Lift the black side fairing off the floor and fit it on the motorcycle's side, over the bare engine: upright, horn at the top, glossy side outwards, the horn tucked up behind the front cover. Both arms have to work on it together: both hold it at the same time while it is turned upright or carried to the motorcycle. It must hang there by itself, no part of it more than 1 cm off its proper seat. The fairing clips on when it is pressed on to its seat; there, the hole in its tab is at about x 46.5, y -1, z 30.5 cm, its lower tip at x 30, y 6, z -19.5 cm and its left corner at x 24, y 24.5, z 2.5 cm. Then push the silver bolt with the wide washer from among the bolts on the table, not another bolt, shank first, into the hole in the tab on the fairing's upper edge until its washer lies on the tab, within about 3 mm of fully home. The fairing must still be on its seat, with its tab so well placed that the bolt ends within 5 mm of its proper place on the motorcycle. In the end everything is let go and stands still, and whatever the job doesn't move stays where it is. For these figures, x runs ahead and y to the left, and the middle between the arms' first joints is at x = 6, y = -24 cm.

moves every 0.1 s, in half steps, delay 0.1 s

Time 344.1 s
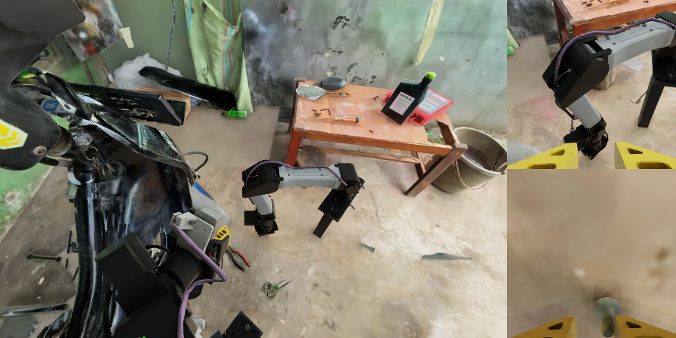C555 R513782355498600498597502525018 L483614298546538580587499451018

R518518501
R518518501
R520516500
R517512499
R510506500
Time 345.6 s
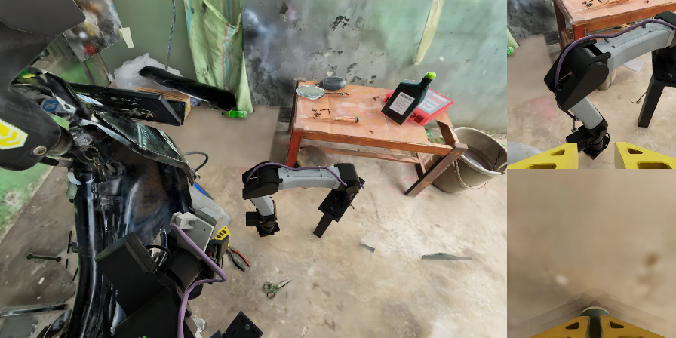C555 R515784355499600498597501525005 L483614298546538580587499451018

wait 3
R500496500
R500490500
R499480498
R494470499
R489472498
R472474499
R462478499500500507497
R464480499500500507497
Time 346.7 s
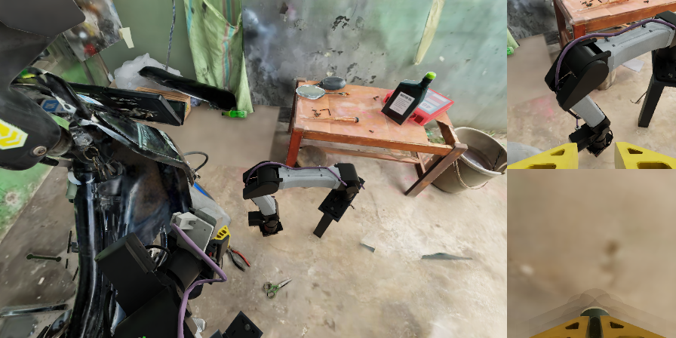C555 R520783356503600498597498525005 L483614298546538580587499451018

R467480500500500507497
R467480500500500507497
R470484500
R483490501
hold
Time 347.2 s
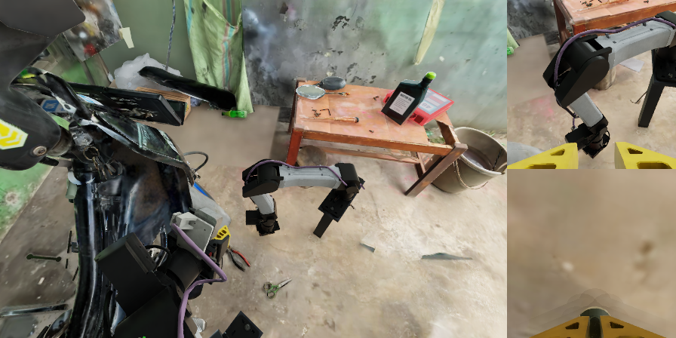C555 R515780355498600498597502525005 L483614298546538580587499451018

R508502501
R506502501
R506502501
R506502501
R506502501
R504502502
R504502502
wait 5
R504458502
R506416505
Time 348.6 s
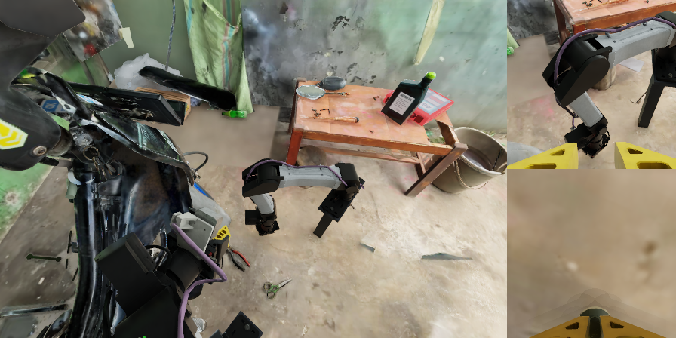C555 R515780356499600498597501525005 L483614298546538580587499451018

R498386504496488505497
R473378501495476516497
R462388499491464522497
R462396496488458524497
R464402492487454525497
